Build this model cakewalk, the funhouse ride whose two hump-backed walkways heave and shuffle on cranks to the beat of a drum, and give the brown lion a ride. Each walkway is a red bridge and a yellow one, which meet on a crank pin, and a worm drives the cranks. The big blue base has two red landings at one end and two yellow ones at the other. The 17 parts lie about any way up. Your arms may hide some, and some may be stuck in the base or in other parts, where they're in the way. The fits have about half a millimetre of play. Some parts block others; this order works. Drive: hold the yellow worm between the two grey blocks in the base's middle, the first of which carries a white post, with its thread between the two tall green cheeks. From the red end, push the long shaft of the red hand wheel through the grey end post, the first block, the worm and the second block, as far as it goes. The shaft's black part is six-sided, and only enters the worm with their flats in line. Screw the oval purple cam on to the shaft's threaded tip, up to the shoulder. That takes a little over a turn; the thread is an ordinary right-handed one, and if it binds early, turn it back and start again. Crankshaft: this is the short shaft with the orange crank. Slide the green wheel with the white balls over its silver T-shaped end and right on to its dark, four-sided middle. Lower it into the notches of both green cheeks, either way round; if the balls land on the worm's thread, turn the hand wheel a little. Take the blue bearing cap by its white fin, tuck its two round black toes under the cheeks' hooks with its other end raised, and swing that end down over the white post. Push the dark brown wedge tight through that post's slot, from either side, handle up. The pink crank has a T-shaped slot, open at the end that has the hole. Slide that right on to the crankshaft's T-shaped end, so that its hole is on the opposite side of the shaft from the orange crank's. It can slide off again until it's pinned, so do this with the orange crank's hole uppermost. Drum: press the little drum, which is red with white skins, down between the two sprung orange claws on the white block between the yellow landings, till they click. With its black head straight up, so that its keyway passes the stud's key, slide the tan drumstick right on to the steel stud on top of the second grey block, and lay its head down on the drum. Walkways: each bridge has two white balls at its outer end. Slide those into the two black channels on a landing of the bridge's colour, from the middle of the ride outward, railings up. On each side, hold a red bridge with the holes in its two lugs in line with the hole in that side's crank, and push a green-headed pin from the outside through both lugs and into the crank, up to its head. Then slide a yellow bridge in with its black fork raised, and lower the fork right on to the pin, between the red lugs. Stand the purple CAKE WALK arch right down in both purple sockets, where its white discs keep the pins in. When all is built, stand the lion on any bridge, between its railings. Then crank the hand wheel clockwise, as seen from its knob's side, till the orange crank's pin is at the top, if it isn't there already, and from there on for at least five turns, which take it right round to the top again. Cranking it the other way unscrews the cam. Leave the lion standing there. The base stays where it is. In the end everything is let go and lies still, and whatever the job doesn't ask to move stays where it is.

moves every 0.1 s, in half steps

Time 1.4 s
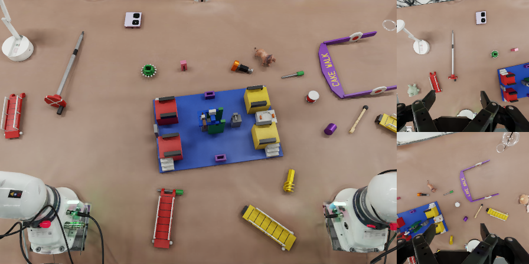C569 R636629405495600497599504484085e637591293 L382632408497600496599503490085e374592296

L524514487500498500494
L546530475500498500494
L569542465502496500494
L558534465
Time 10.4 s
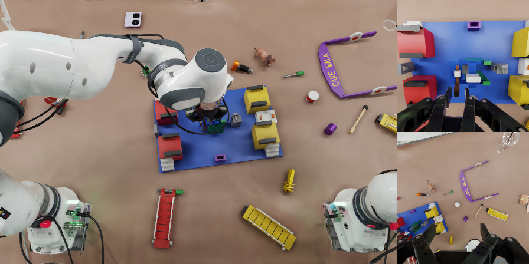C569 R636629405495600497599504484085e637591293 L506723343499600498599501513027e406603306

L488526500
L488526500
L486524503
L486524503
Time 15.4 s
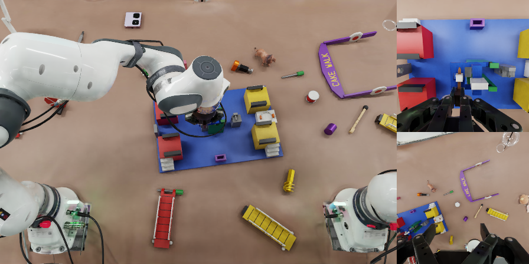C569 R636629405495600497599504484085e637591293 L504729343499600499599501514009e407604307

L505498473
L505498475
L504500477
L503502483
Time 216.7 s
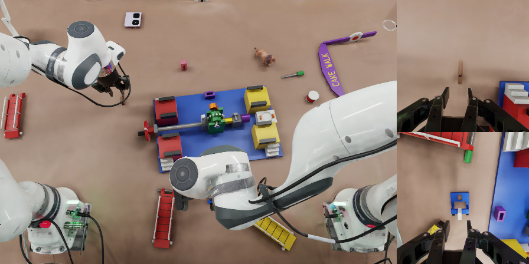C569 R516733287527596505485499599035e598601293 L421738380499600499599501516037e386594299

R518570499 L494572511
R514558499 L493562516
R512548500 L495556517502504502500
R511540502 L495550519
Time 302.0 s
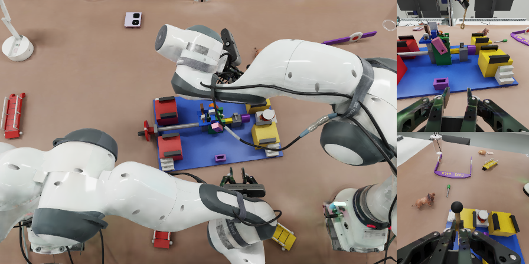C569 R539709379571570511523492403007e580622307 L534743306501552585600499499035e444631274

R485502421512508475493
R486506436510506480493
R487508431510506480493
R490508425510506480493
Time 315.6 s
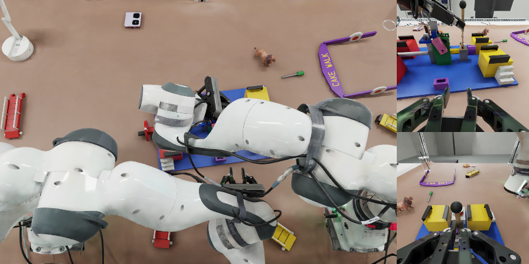C569 R535721353585552512514500401007e566633291 L533743306501552585600499499035e444631274

R498502500e494508491
R498502500e494508491
R498502498
R499502492
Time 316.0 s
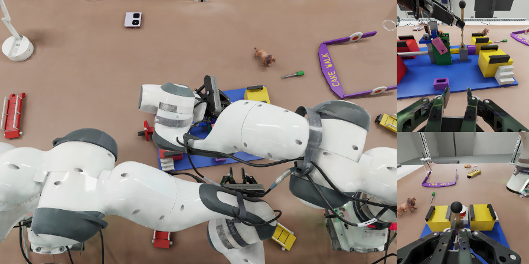C569 R535721355585551514515502401007e565634290 L533743306501552585600499499035e444631274

R500502488
R499502486
R501502486
R501502484
R501502484
R501502484
R501502484
R501502484
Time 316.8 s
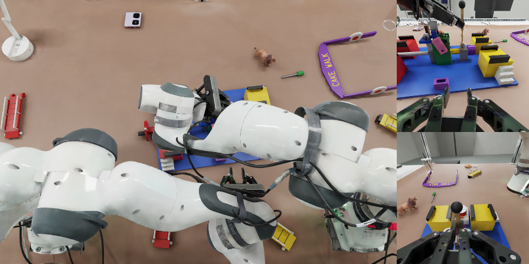C569 R535721355585551514515502401007e565635290 L533743306501552585600499499035e444631274

R501502486
R502502487
R500502490
R499502494
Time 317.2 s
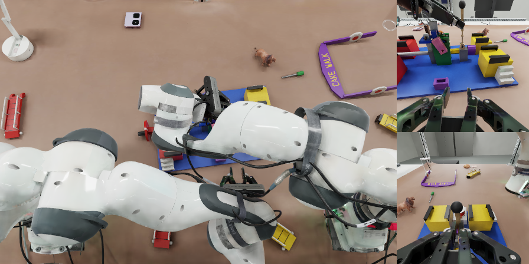C569 R535721354585551513514501401007e565635290 L534743306501552585600499499035e444631274

R499502496
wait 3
R500502500
R499502504
R498502509
R498502513
R497502515
R497502519
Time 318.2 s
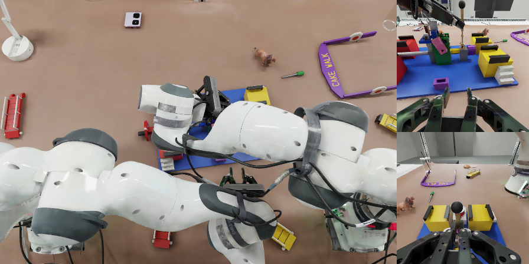C569 R535721354585551512514500401007e564635290 L534743306501552585600499499035e444631274

R498502521
R496502523
R498502521
R497502517
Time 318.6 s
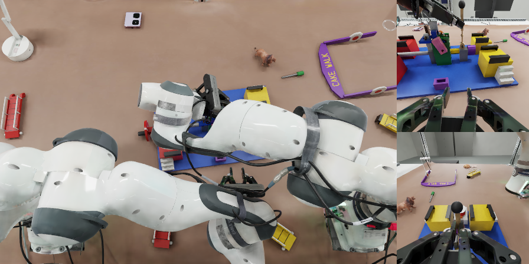C569 R535721356585551512514500401007e564636291 L534743306501552585600499499035e444631274

R498502513
R498502511
R498502511
R498502511
R498502511
R498502511
R498502511
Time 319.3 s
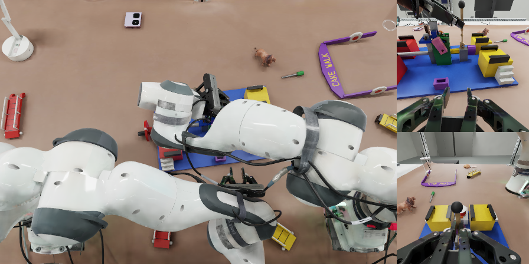C569 R535721356585551512514500401007e564636291 L534743306501552585600499499035e444631274

R500502510
R499502506
R499502506
R499502506
R499502506
R499502506
R499502506
R499502506
R499502506
R499502506
R499502506
R507502505499500514493 L478492494499510514500
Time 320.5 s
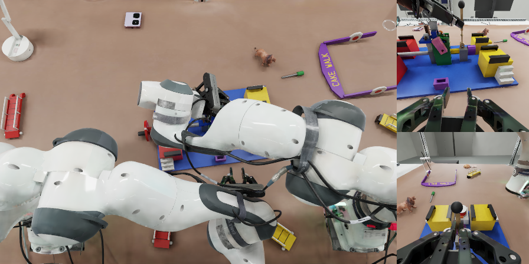C569 R534721356585551511514500401007e564636291 L533743306501552585600500499035e444630274

R515504505497498525493 L459484489497518527500
R523504506495498538493 L442476484495526540504
R531506502495498548493 L432466482494530544500
R535508502496500554493 L425462482494532546507
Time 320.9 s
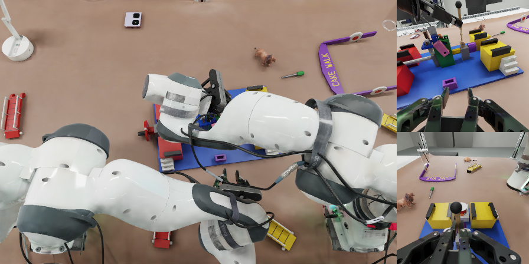C569 R536721357579560510514498401007e569628291 L527741304502553584598516488038e440625275

R537510501496500556493 L423462482492534546500
R537512501498500555493 L421466480492534546505
R535514500498500553493 L421470478493534548500
R533514500498500553493 L418472475495532548500
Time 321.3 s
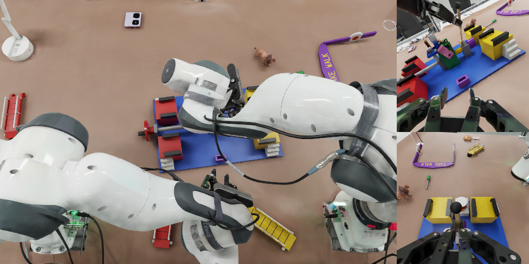C569 R540722358564577507514497401007e581613291 L517737301505556583588536470043e433615276

R533516500498500553493 L419474470495532548500
R532518498498500553493 L419474468493530548500
R530520498498500553493 L420474466492530546500
R530520496497500551493 L422474466492532546506
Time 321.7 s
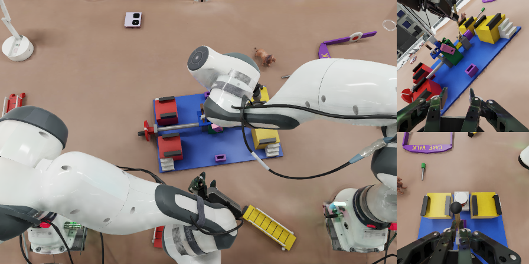C569 R544724359546589504514497401007e593603291 L506734297506558581572554456044e426609275

R528522497497500551493 L424476465492532546506
R526524497499500551493 L424476465492532546508
R526524497499502551493 L426476463492532546500
R524526496499502551493 L430478462494532544505
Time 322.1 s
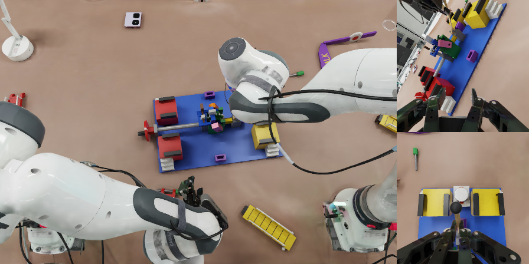C569 R547726359526597501515497401007e605597291 L496733292506562579549567444051e418603274

R522526496499502551493 L431478460494534544500
R520528496499502549493 L433480460494534544505
R519528494499504549493 L435480459492534544500
R517528495499504549493 L437480459492534542500
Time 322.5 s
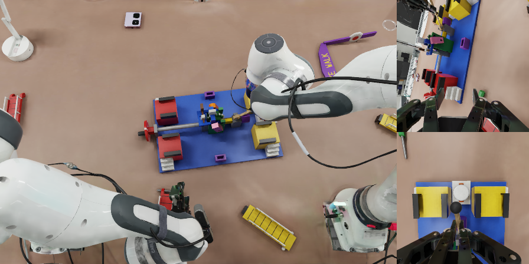C569 R549730359503600498516497401008e614594291 L486732286506565576523573436056e411599273

R515528495499504547493 L441480458494536542500
R511524494502504540493 L443480458494536542505
R509520492502504532493 L445482455494536542505
R507516493503506528493 L449482455493536540507
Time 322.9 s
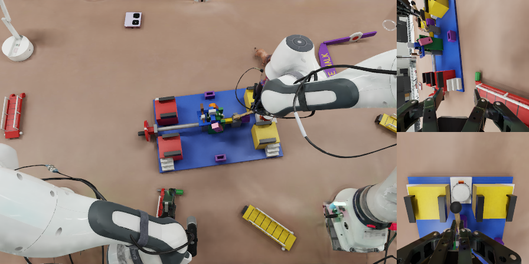C569 R551733360484599494516497401008e618593292 L477731280506568573495574433061e404595271

R505514493502506524493 L453484456493536540500
R505514493504506524493 L457486455493538540500
R503512493504506522493 L459486455493538540500
R503512493504506522493 L463488454493538538505
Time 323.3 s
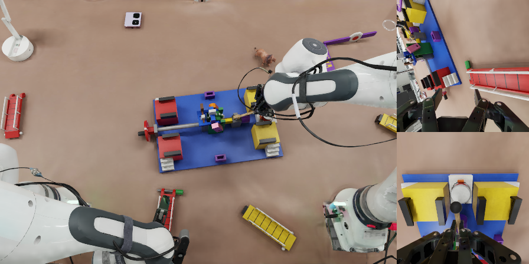C569 R551735360473596494516498401008e618593292 L470731274506571570468568434063e398593269

R503512493502504522493 L464488452493540538505
R503510493501504518493 L470488451493540538507
R503510493501504516493 L472490450493540536500
R501508494501504514493 L476490450491540536500
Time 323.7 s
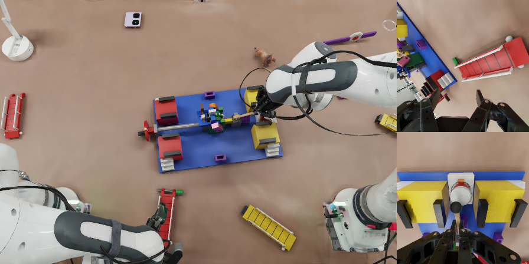C569 R552737360464593493516499401008e617593293 L465732269506574567443558441070e394592267

R500508492500506512493 L480492449491542536500
R500504492500506508493 L484492450493542536500
R500502492501506504493 L489494451492542534500
R500502492 L493496450492544534500
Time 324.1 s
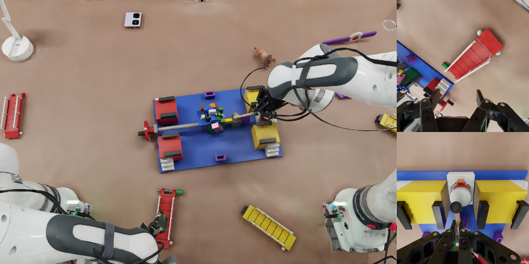C569 R552738360460592493516500401008e617594293 L462734264506577563423544454070e392592266

R500500492 L497498452490544534500
R500500492 L504500455490544534500
R501500494 L508502456490544534500
R501500494 L512504455490544532500
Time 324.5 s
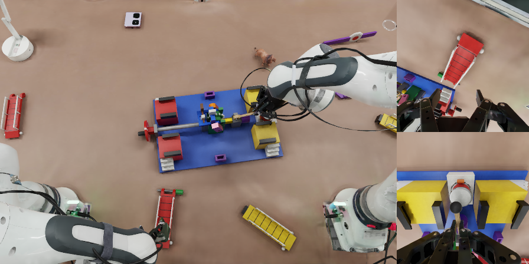C569 R552738360460592493516500401008e617594293 L462735260507580560408528472070e392592266

R500500492 L516508456490544532500
R500500492 L520510457490540532500
R500500492 L523512461489536530500
R501500494 L526514463489530529500
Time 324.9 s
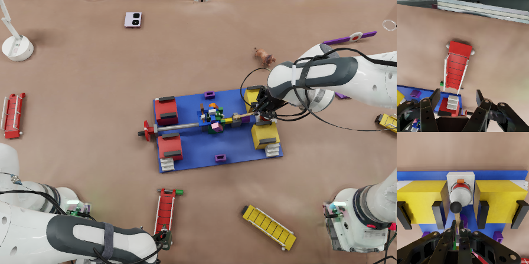C569 R552738360460592493516500401008e617594293 L463736258508582556402515492070e392592266

R501500494 L526512467490518520500
R501500494 L529512468491516518500
R501500494 L529512470491516518500
R501500494 L533512469490520520500
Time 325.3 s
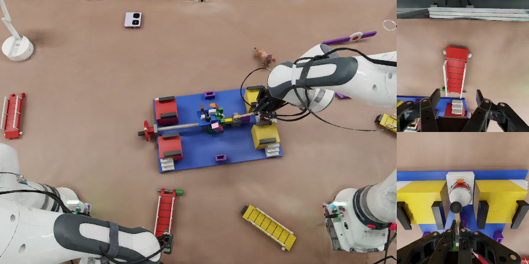C569 R552738360460591493515500401008e617594293 L464738256507584554400508501070e395593267

R501500494 L535512471490520520500
R501500494 L532510474491516518500
R501500494 L528506476492508514500
R501500494 L524504477494504509500
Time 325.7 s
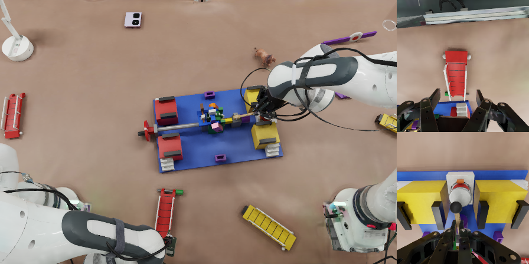C569 R552738360460591493515500401008e617594293 L466739255506585552400502508070e397593267

R501500494 L522502478495502507500
R501500494 L520500478495502505500
R501500494 L521500480495502505500
R501500494 L521500480495502505500
R501500494 L521500480495502505500
R501500494 L521500480495502505500
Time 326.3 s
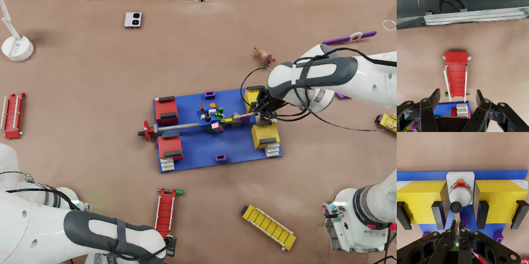C569 R552738360460591494515500401008e617594293 L466739255506585552400502508070e398593268

R501500494 L521500480495502505500
R501500494 L517500483495500505500
R501500494 L510502486
R501500494 L503502493
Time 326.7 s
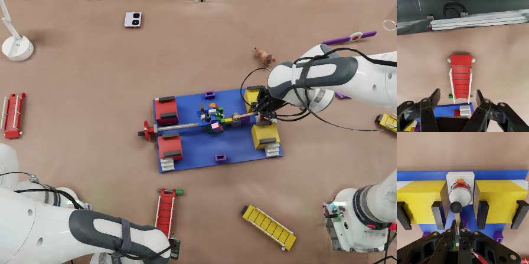C569 R552738360460591494515500401008e617594293 L469739253505586550400501509070e400594268

R501500494 L497502496
R501500494 L496500499
R501500494 L496498499
R501500494 L496496499
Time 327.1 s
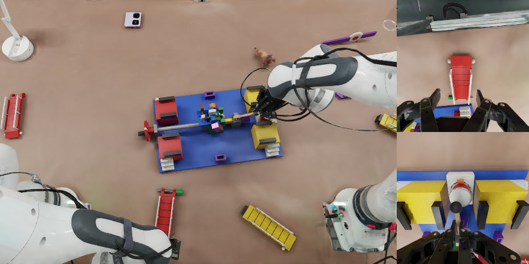C569 R552738360460591494515500401008e617594293 L469740253505587550400500509070e400594268

R501500494 L496496499
R501500494 L498496498
R501500494 L498496500
R501500494 L498496500
R501500494 L498496500
R501500494 L498496500
R502500498 L498514509
R500500500 L497532519
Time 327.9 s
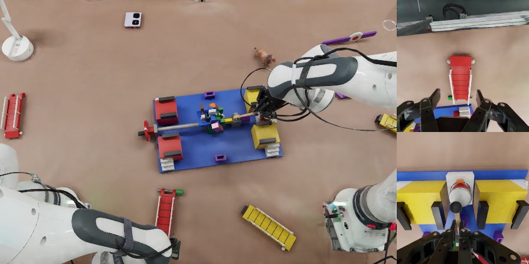C569 R552738360460591494515500401008e617594293 L469740253504587550400500508070e401594268

R500500500500502502514 L499546527
R500500500500502502512 L500556531504502499500
R500500500500502500512 L502546520
R501502494 L503542514
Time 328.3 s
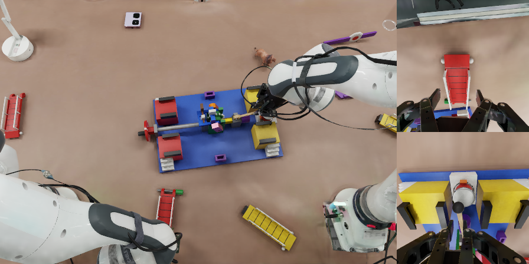C569 R552737361459591495513501401020e617594293 L467746257501586551400497508070e406596270

R499504486 L508534511501502494500
R499504486 L512522508500502492500
R499504486 L512522510500502492500
R499504486 L512520508500502492500
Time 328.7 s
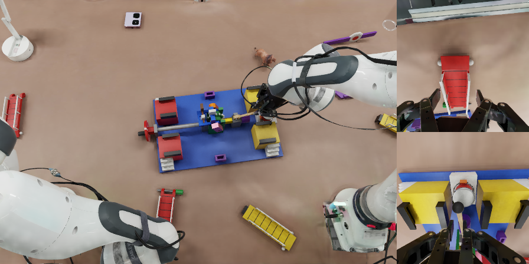C569 R552737361459591495513501401020e617594293 L467749259501586551400496509070e409598271

R499504486 L512522508500500492500
R499504486 L509518504499500492500
R499504486 L509518504499500492500
R499504486 L509518506500502492500
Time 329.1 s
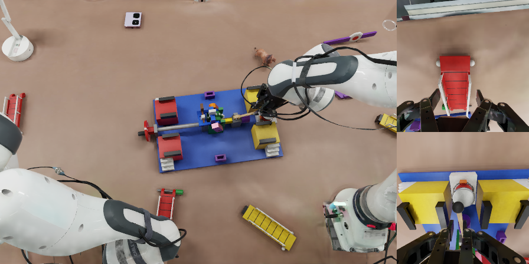C569 R552737361459591495514501401020e617594293 L468751260501586551400497509070e411599272

R500504488 L510518508500502492500
R500502488 L509520506501502494500
R502502489 L509516502499500494500
R502502491 L508512500499500492500
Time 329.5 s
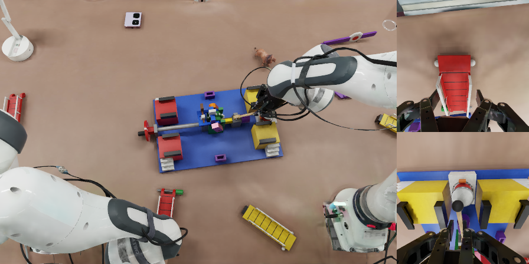C569 R552738361459591495514501401020e616594293 L468753261501586551400496509070e413599272

R502502491 L510508498499500492500
R502502491 L510506498500502492500
R502502491 L508506500500502492500
R502502491 L508506500500502492500
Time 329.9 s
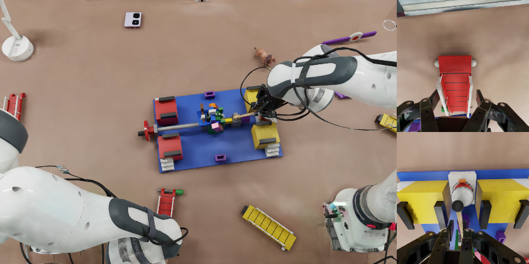C569 R552738361460591495514501401020e616594293 L468753261501586551400497509070e413600272

R502502491 L508506499500500492500
R502502491 L508506499500500492500
R502500491 L508506499501502494500
R503500493 L508506499501502494500
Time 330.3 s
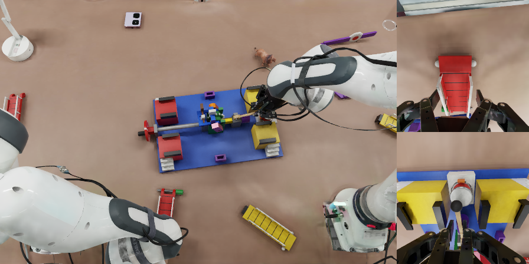C569 R552738360459591494514500401020e616594293 L468753261501586551400497508070e413600272

R503500495 L508506499501502494500
R503500495 L508504499501502494500
R503500495 L508504500501502494500
R503500495 L508504500501502494500
R504500497 L508504500501502494500
R504500497 L506504501501502494500
R504500497 L506504501501502494500
R504498497 L504504499499500494500
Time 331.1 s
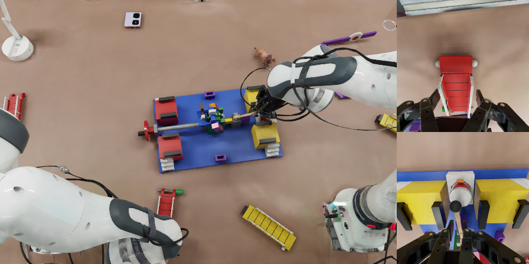C569 R552738360460591494514500401020e616594293 L468754261502586551400497509070e413600272

L504504499
L504504499
L504504499
L504504499
L502504500
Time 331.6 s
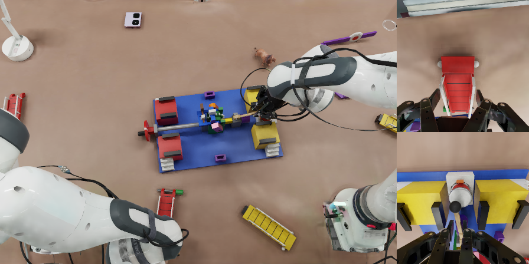C569 R552738360460591494514500401020e616594293 L469754261504586551400499509070e413600272

L498504500
L496502503
L496502503
hold
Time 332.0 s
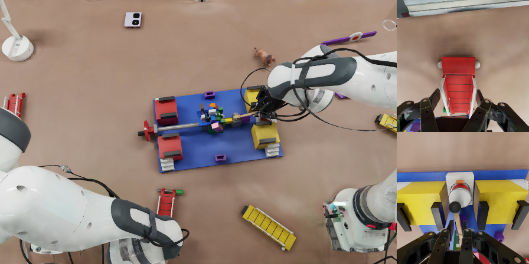C569 R552738360460591494514500401020e616594293 L469754261504586550400500509070e414600273

hold
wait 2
L496498501502500500460
L496498501502500500460
L496498501502500500460
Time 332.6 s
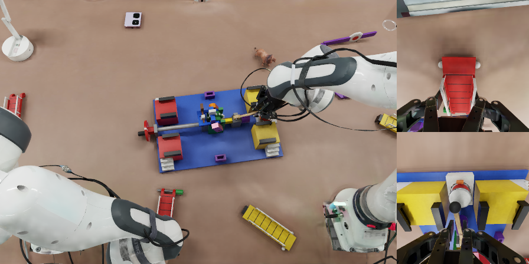C569 R552738360460591494514500401020e616594293 L469754261504586550400500509054e414600273

L496498501500502500460
L496498501500502500460
L496498501500502500460
L496498501500502500460
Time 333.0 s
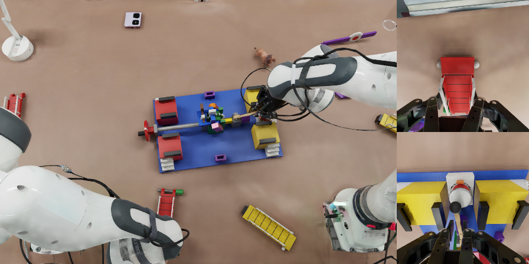C569 R552738360460591494514500401020e617594293 L469754261504586550400500509052e414600273

L496498501
L496498501
L496498501
L496498501
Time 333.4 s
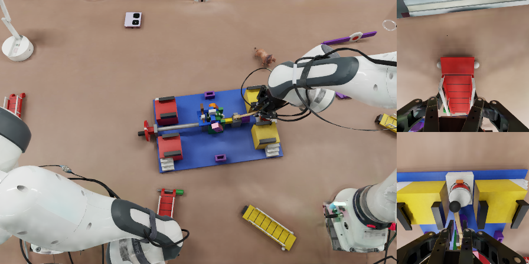C569 R552738360460591494514500401020e617593293 L469754261505586550400500509052e414600273

L496498501
L496498501
L496498501
L496498501
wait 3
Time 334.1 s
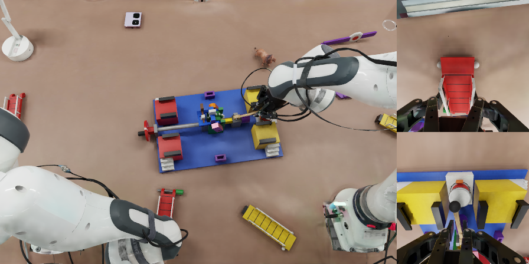C569 R552738360460591494514500401020e617593293 L469754261505586550400500510052e413600273

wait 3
Le511506526
Le523514555
Le533522577
L511504502e544534591
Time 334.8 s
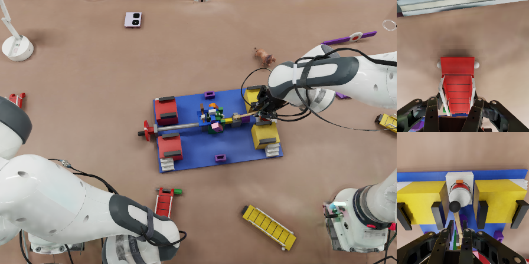C569 R552738360460591494514500401020e617593293 L467753262505586551401500511052e414600279

L514508497e551544598
L515512491e556552601
L517510485e556560601
L521508482e553564598
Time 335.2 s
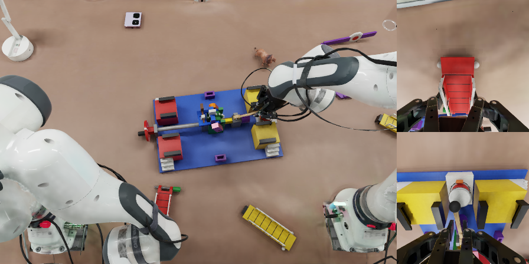C569 R552738360460591494514500401020e617593293 L466753263505585552401499511052e417604290

L525506481498494498490
L527504481498494498490
L529502482497496496490
L529500482497496496490
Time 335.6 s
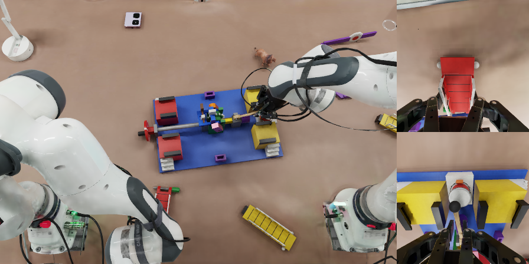C569 R552738360460591494514500401020e617593293 L465754263503586552401498510052e420608297

L530500484497498494490
L528500485
L528500485
L528500485
